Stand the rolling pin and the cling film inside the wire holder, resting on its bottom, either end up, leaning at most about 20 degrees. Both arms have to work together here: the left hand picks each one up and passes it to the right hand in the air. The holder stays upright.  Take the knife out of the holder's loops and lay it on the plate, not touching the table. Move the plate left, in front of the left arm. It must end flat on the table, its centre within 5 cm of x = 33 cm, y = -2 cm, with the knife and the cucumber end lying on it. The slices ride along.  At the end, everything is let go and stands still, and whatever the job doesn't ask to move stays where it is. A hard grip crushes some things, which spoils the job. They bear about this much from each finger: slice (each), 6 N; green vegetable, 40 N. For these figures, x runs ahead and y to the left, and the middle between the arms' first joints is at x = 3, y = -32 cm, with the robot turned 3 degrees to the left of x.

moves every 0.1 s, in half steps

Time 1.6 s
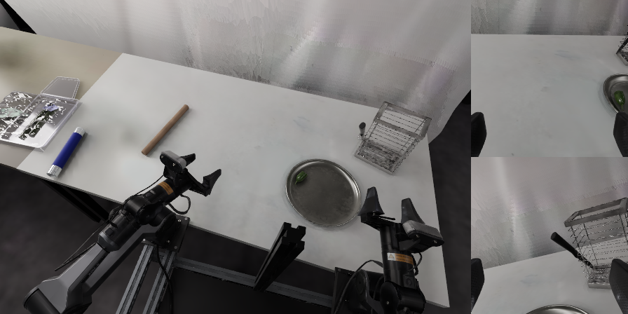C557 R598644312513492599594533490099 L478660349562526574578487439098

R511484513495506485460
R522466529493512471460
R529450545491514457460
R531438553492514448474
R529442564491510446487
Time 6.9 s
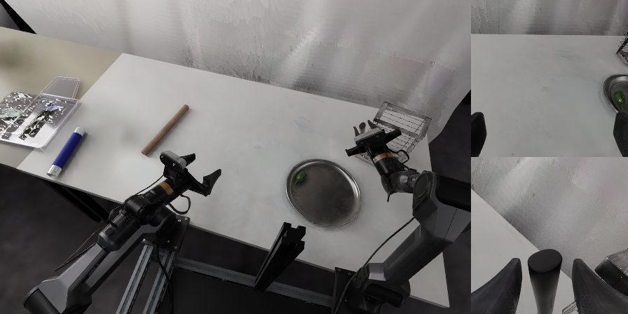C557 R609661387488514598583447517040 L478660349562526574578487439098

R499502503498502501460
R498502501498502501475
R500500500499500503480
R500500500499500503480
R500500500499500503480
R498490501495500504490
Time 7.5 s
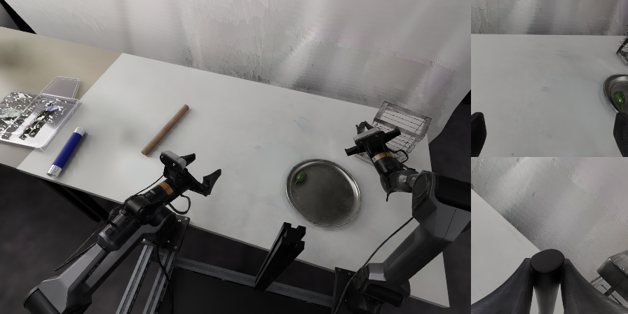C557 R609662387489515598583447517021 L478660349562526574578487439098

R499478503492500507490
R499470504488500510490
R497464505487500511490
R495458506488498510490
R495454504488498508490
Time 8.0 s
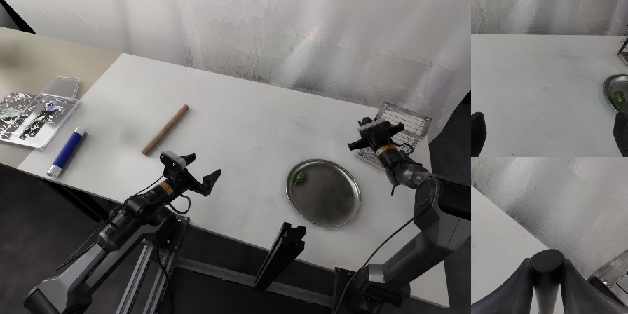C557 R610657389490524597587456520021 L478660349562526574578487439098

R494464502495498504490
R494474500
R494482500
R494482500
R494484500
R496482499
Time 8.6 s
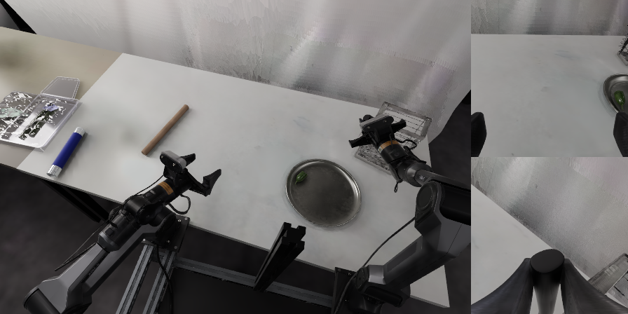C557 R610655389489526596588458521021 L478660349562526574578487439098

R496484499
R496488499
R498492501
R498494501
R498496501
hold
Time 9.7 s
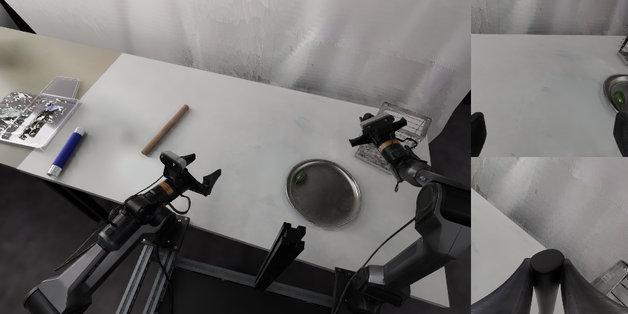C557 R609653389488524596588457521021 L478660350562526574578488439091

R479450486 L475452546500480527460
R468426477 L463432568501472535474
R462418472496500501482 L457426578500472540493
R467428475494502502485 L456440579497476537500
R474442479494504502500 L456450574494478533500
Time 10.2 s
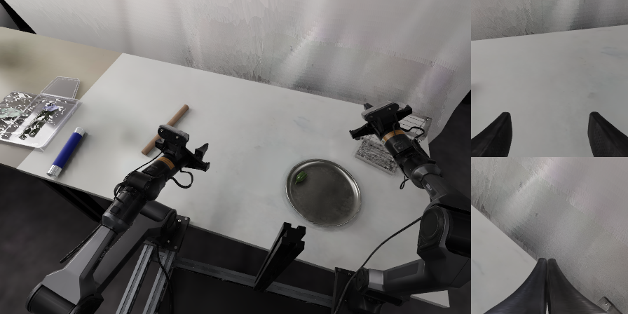C557 R601636385486522597586455522000 L471648363538539584589507456058

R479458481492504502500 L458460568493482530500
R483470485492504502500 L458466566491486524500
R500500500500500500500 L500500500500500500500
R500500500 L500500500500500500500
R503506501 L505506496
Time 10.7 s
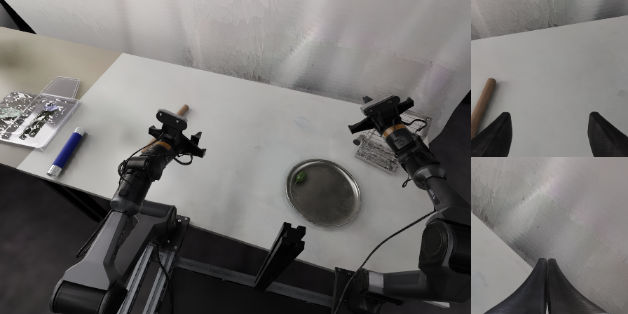C557 R597628383485520597585453523000 L466645369529544585591515461058

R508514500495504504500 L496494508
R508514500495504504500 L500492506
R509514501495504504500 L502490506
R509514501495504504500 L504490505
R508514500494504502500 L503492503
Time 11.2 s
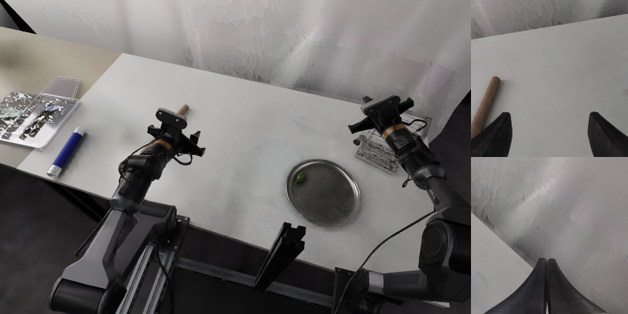C557 R597628383485520597586454523000 L465645369527545585591516462058

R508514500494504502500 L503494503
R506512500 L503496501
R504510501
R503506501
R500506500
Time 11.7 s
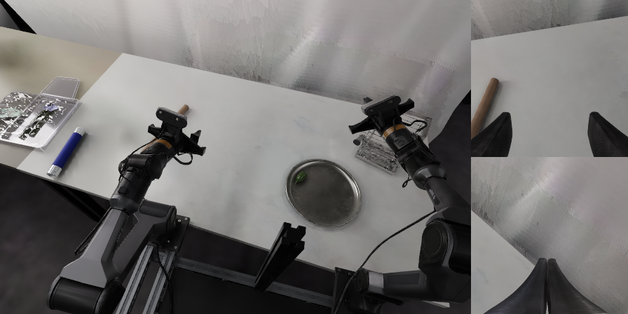C557 R598629383486522597586455522000 L466644370528545585591515462058

R500504500
R500504500
R516530497497494484539
R531554492495488470539
R529550493495488472528
R527558487497486470508
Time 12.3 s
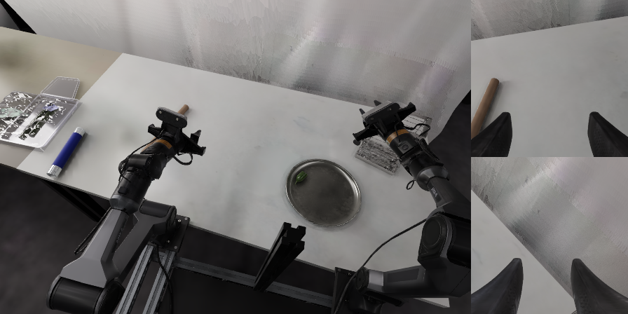C557 R602635382485526595580446527038 L466644370528545585591515462058

R528562481496482468500
R524552482497484471500
R524558476497482470500
R525562471497478470500
R521558473496480474500
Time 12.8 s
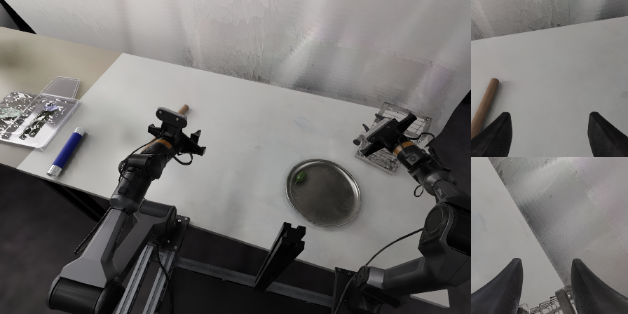C557 R607645378481531593566434536038 L466644370528545585591515462058

R518562465496478474500
R517564459497476476500
R516562457497474478500
R509542470498482486500
R504534472499484490500
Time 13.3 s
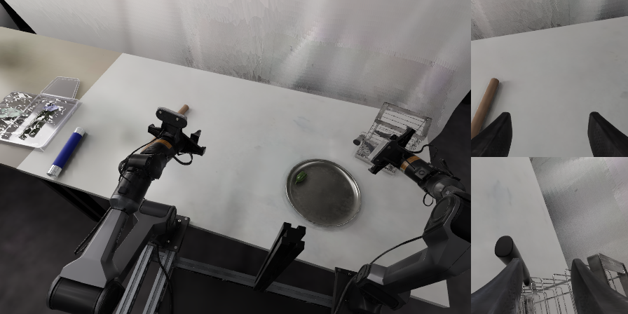C557 R611658371473539588547426547038 L466644370528545585591515462058

R502528472501484491500
R501530470501484491500
R502528472500486494500
R501522477501488496500
R500518481501490497500
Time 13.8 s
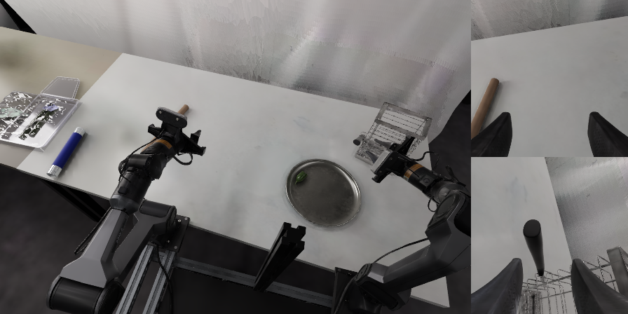C557 R612662366467540585539423551038 L466644370528545585591515462058

R499516484501492497500
R499516484501492497500
R499516484499492498500
R499514484499494498500
R498510488
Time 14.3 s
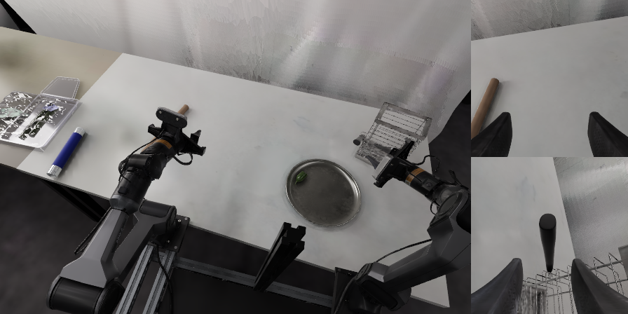C557 R612665363465542584535423553038 L466644370528545585591515462058

R498506492
R497502497
R497502497
R497502497
hold
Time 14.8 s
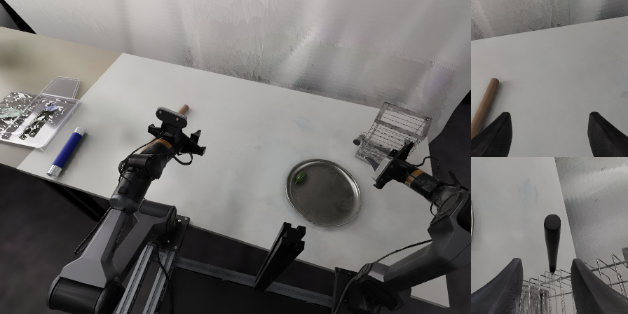C557 R612665363464541584535423553038 L466644370528545585591515462058

hold
hold
hold
R490506528504498499500
R479510555507496496500
R481508552507496496500
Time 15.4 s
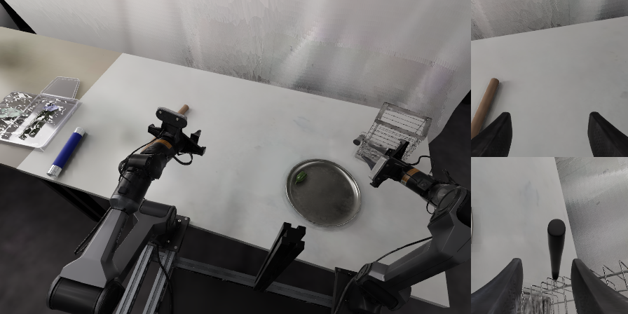C557 R609667366462540583534422553038 L466644370528545585591515462058

R483506558507498496500
R482508562
R484510562
R484510555
R490506541
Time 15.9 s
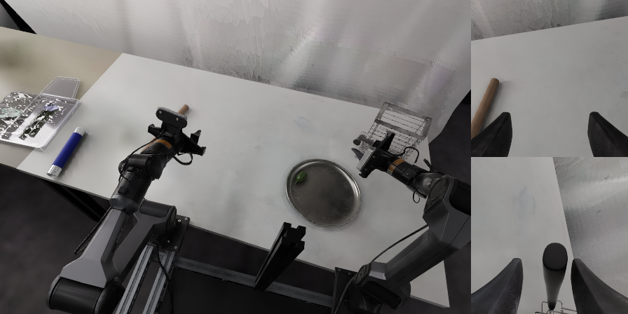C557 R605671376461539583533421552038 L466644370528545585591515462058

R495502531
R498498520
R500496515
R502494512
R501494510
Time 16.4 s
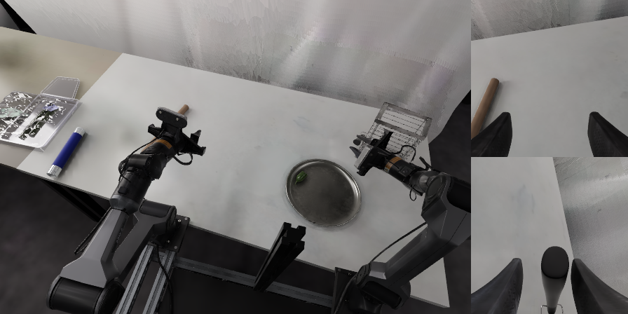C557 R605672378462539584533421552038 L466644370528545585591515462058

R501494510501502496462
R500494508501502496462
R500494508501500497476
R501500502499500498484
R501500502499500498485
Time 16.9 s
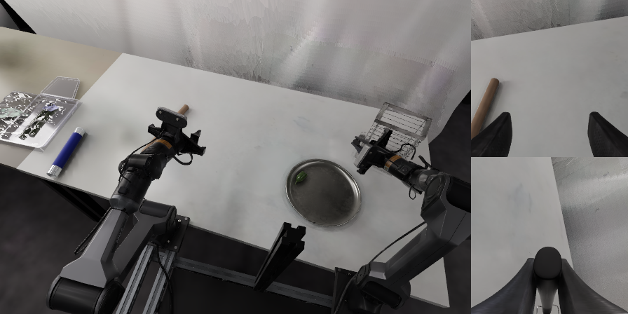C557 R605671379463539584533421551017 L466644370528545585591515462058

R500500500499500498485
R500496500502504506490
R503492501504510511490
R503488501505514517490
R504486501506516519490
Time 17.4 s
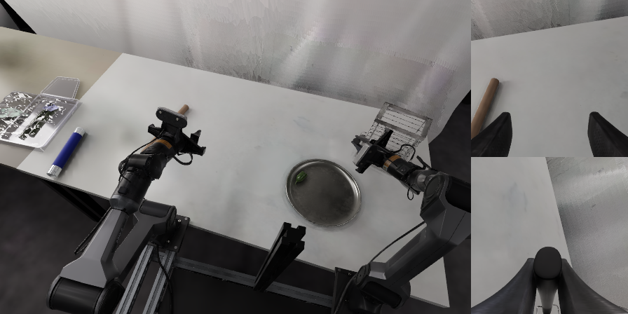C557 R605671380465537586537421549017 L466644370528545585591515462058

R502486499508516520490
R501484497509516522490
R501482497509516522490
R501482497507516523490
R501482497507516523490
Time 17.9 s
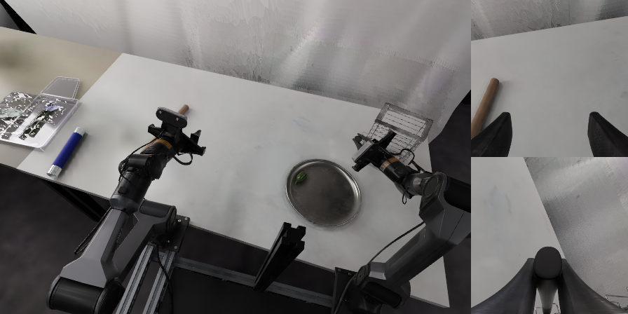C557 R606669380471530591553425541017 L466644370528545585591515462058

R501480497509516522490
R501480497509516522490
R501480496509516522490
R501478496507514523490
R501476497507514521490
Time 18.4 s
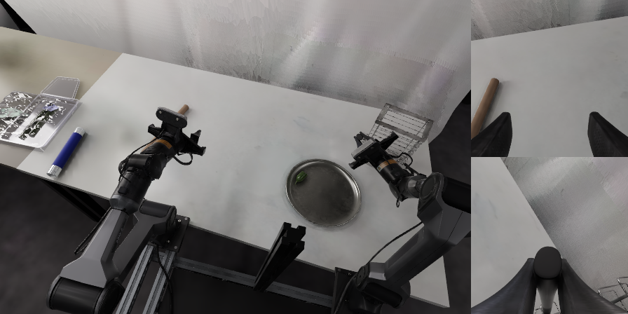C557 R607667381479524595565431532016 L466644370528545585591515462058

R501474497504512520490
R501472497502510518490
R501470497498506515490
R502468499496504514490
R500466500493502513490
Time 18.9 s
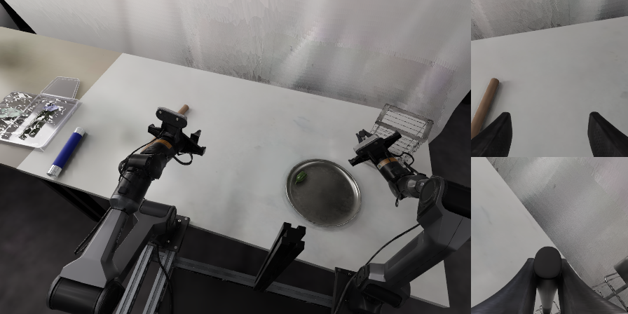C557 R608664381482524595574439529016 L466644370528545585591515462058

R499466503493500511490
R498464501493498511490
R499464503493498511490
R496470501496498508490
R498478501
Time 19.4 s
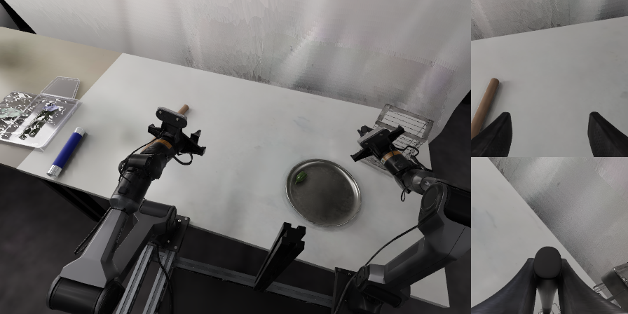C557 R608660382480530593577446534016 L466644370528545585591515462058

R499482498
R499484498
R497484499
R497484499
R499486498
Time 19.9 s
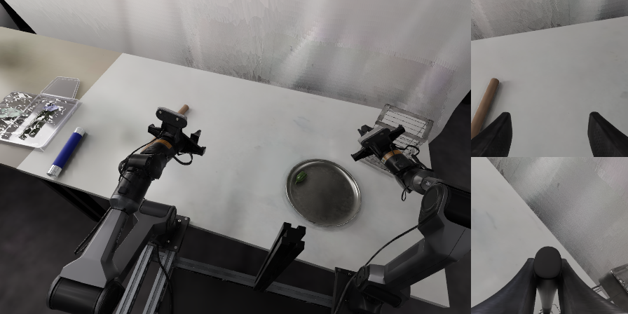C557 R608659382480530593577446534016 L466644370528545585591515462058

R499490498
R500492500
R500496500
hold
hold
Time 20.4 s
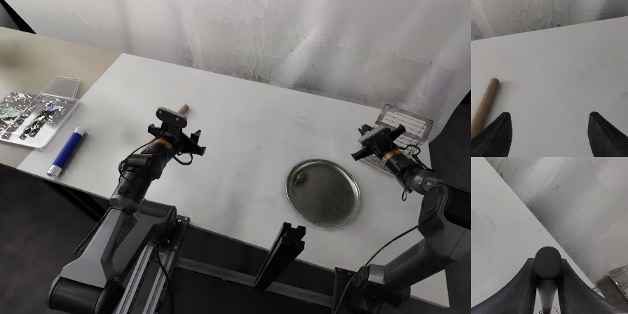C557 R608659382480529594577446533016 L466644370528545585591515462058

hold
hold
hold
R494480495498500501490 L482490524496494508500
R489460491497500503490 L464480547494488514500
R486452488495500504490 L455476556491486519500
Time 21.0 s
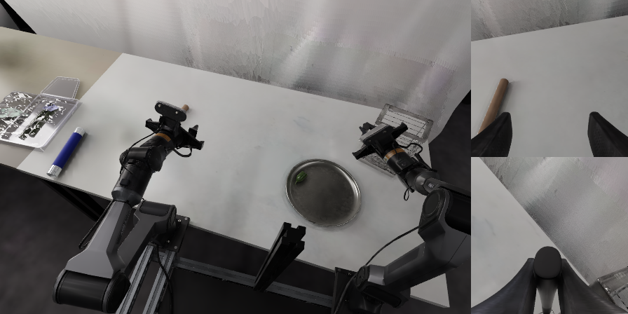C557 R607654381479528594578447533016 L463642374522547586592519466058

R483444485493500504490 L449480558490486520500
R478440482490500503490 L445486557487488519500
R478442482490502503490 L443490553486488521500
R475444481492502502490 L441492552485488519500
R474446479492502502490 L437494553485488517500
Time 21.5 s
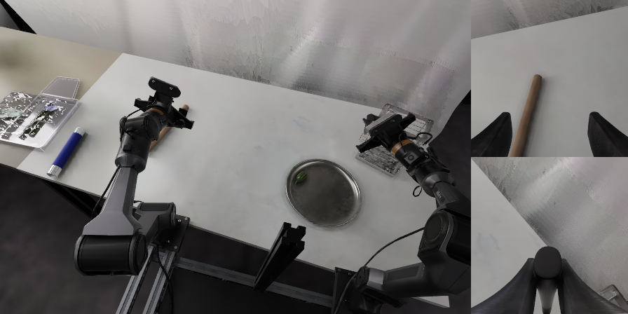C557 R602641377478530593579449535016 L452638387507555583592529473058

R477450480494502500490 L436498549486488515500
R477456480 L433502546486490515500
R478464482 L428504544484490516500
R481470485499504498490 L428504539484490516500
R478478490501504496490 L425506536483490514500
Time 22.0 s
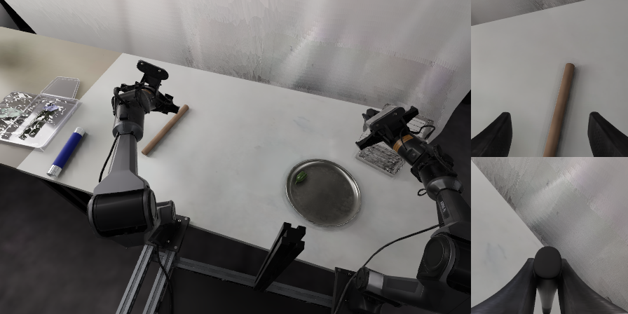C557 R597631373477531592578449537016 L438638397495562578591535478058

R473482494500504494490 L421510535483490514500
R472488496500504492490 L424512532485492511500
R462504499498504486490 L423514528485492511500
R455514504496504480490 L420516525484492509500
R453522504495504477490 L421516521484492509500
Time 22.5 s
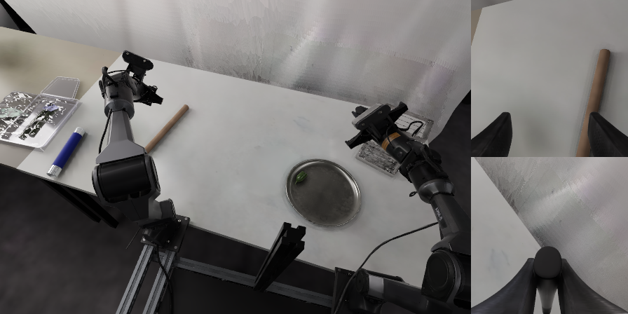C557 R587629372478532592573443538016 L423639405485568571590539481058

R453534502494504473490 L419518517484494509500
R451544498492506469490 L417520516483494507500
R453546498490506469490 L420520512483494507500
R458552492488506468490 L419524509483494505500
R460556487484504467490 L415524504483494505500
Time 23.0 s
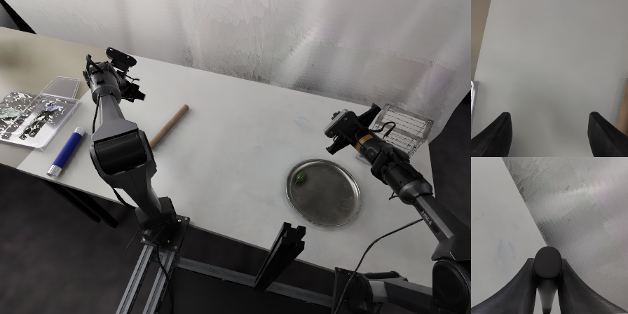C557 R574635372483539590559431541016 L406643409478574564589542482058

R466560485484504467490 L418524500485494505500
R469568480482504468490 L417526497485494505500
R471576480479504467490 L417528495485494505500
R474578479477502467490 L420528494484494503500
R478580477477500465490 L421532489484494503500
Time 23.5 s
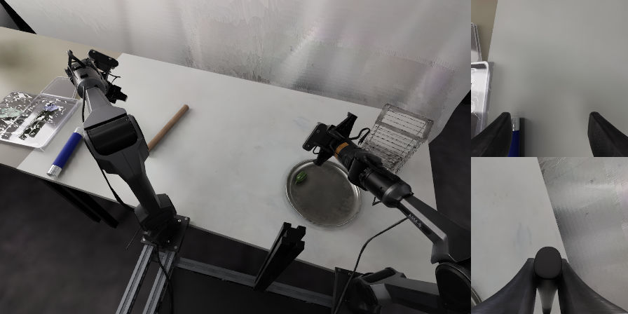C557 R564644368490550586544425549016 L390648411473578556589543484058

R481580474475500466490 L420532485484494503500
R483578474475500468490 L423532482486494502500
R487580471475500468490 L422532478485496500500
R487580466475500466490 L421534476485496500500
R492578467477498465490 L425532475485496500500
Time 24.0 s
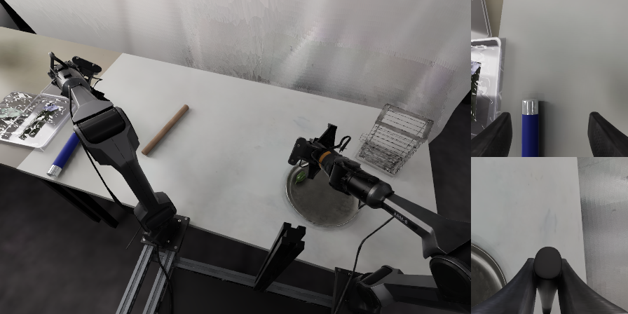C557 R558656363497562578528425560016 L373654408469582548589543484058

R495576464477498465490 L426536473487496498500
R496576461477498465490 L425538469487494498500
R499572463477498465490 L429536468487496498500
R502570460477496465490 L430538463487496498500
R504568459476496464490 L431538459487496498500
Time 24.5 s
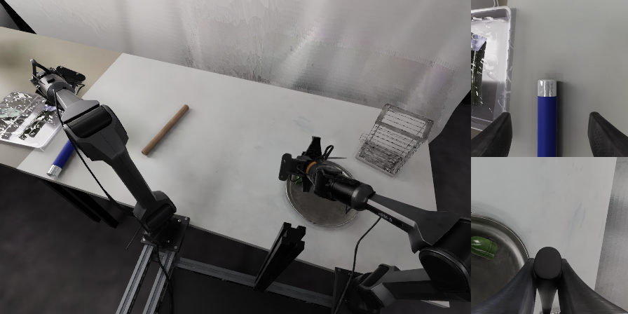C557 R554666358505570571514429569016 L360661405468585542590542485058

R506566458478496465490 L433538460487496498500
R507564456478496463490 L434540456486496496500
R511562455478496463490 L435540453486496496500
R513558456480496462490 L439540452486496496500
R515556455480496462490 L440540450488496495500
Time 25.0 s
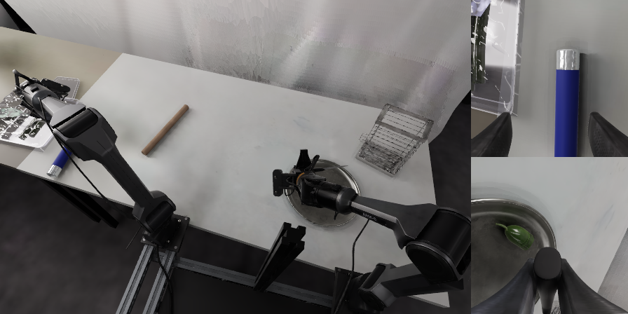C557 R552676351515576563497437577016 L346669398467588535591540485058

R517552455480496462490 L442540449488498495500
R517548455480496462490 L447538450488498495500
R520536464484496469490 L465528461491498497500
R522530470487498473490 L475522466492498496500
R521526473490498474490 L478520469494500495500
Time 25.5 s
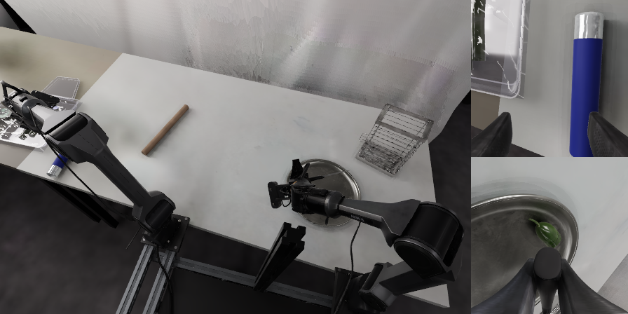C557 R551683345525579557483446582016 L335676390468590529592538486058

R523526472490498476490 L478518469494500495500
R521524474490498476490 L482518470494500495500
R522522476491500478490 L485514473494500495500
R523520478492500480490 L489512478
R521518481492502482490 L491512478
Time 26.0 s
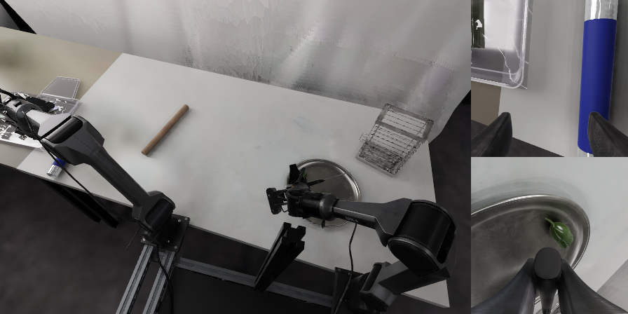C557 R551685342529579554478450584016 L331680387468591527592536485058

R521518481492500482490 L491510478
R521518481492500482490 L491510478497498497500
R522514483494500481490 L492508482
R522512485495502483490 L496506487
R523512486495502485490 L498502488
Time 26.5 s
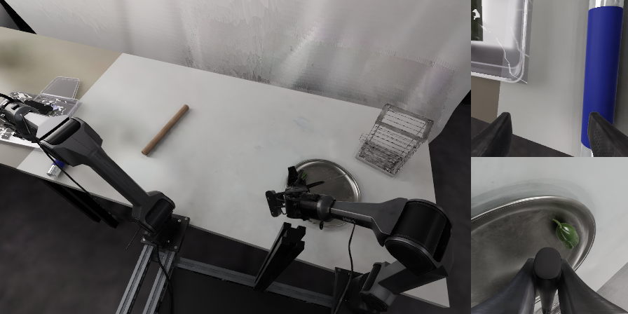C557 R551686341531579553475453584016 L330681385469591526592536485058

R522510489496502487490 L499500490
R522510489496502487490 L499500490
R520510490496502487490 L501500489
R518508490496502489490 L501502489
R511504495498502492490 L501502491
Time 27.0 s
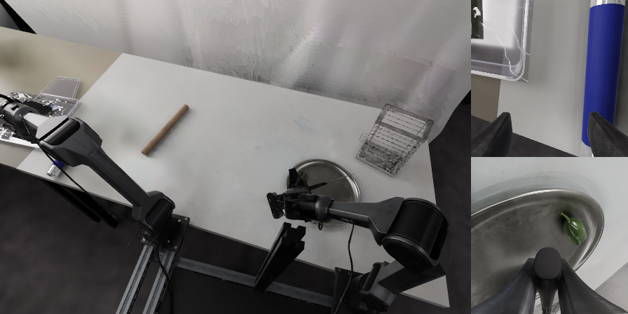C557 R553688340535578552473455585016 L329681384469592525592535486058

R505502496 L502500493
hold
hold
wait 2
R501514502 L521518512502504487500
R503526501 L541538525504506472500
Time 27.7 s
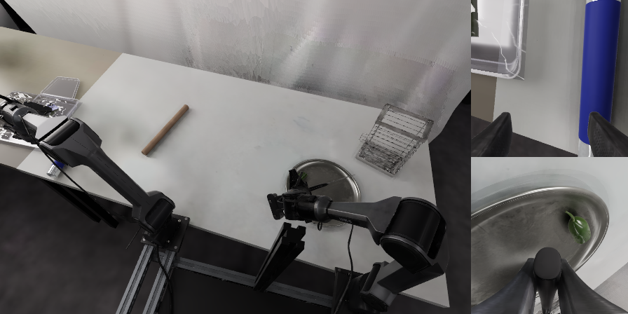C557 R554689339537578551473457586016 L331682384472593525593532485058

R501524502 L539536523504506474500
R497526505 L537542524505504475500
R496530508 L532542523506504479500
R498536507 L526544521505504484500
R498540507 L521548519505502488500
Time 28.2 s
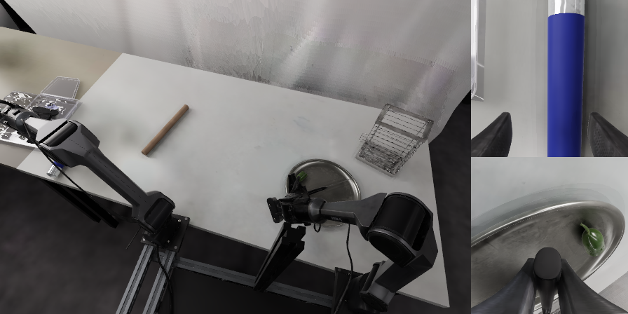C557 R555695339538578551472457586016 L336691387487595527597518483058

R498536507 L515548514504502492500
R500530506 L509548510
R500522506 L505542509
R500512506 L505538509
R500506506 L505532509
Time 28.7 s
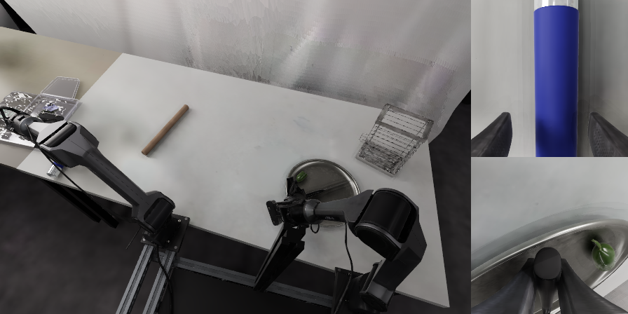C557 R555700339537578551472457586016 L337698387489595528597516482058

R501502504 L505528509
R501502504 L504526507
R501502504 L504522507
R499502504 L506522506
L507522508
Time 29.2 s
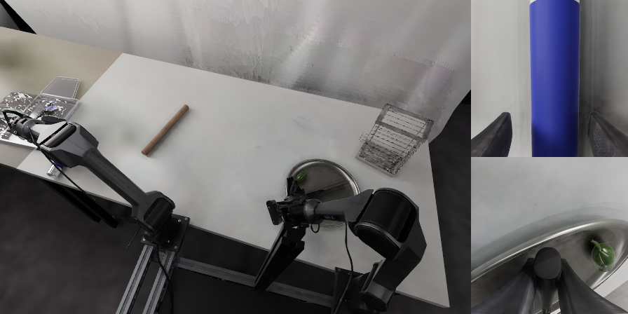C557 R555700340536578551472456586016 L337702387489595528597517482058

L507520508
L504516507
L504510507
R502500499500500500521 L504508507502498499460
R500500500500500500521 L506506506502498499460
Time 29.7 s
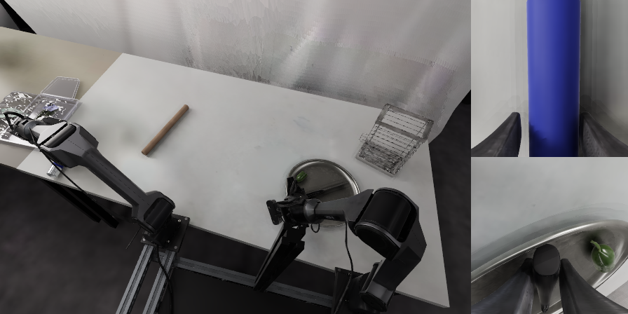C557 R555701340536578551473456586027 L337703387489595528597517482040

R500500500500500500516 L504506507502498499460
L504506505502500499465
L506506505502500499465
L506506505500500500465
L506504505
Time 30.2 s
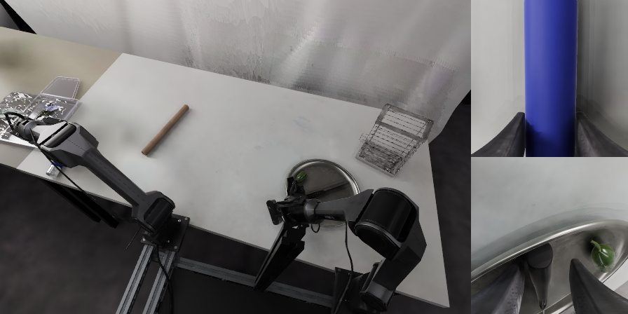C557 R555701340536578551473456586036 L337703387488595529597518483036

L505504503
L505504503
L505506503
L505504503
L505504503
L504504499
L503504497
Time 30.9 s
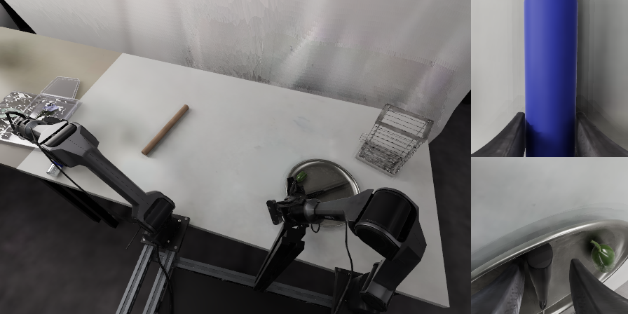C557 R555701340536578551473456586036 L337703388488595529597518483036

L503504497
L501504497
L501504497
L501504497
L501502497
L501502497
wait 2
R500466500 L499468498503500501490
R500432500501502502500 L500432500
R501422502502506506526 L507408508506502506490
R499430503503512510526 L508384518510502512490
R499448503503512510514 L498380526513504521490
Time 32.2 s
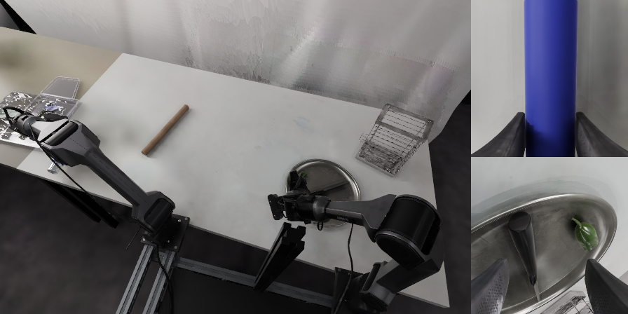C557 R554692340535579551476455586060 L341699388492596528597514482036

R499462503502516512500 L509390541514506519490
R499470503503520516500 L526406550514508517490
R499472503503520518500 L534414554515508514490
R497474503504522520500 L542420560514510512490
R495476504504522520500 L541422563517510514490
